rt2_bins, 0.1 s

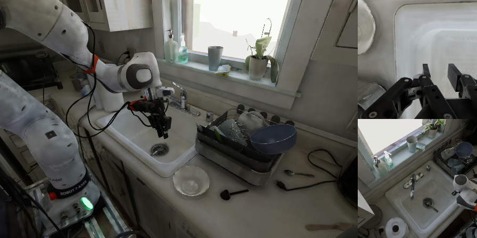R 366 -95 111, -4 -31 -95, -8 95 -30, 33. Camera 2 -584 589, 57 61 -55, 72 -69 -1

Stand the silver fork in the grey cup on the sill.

0 132 137 125 133 129 129 162
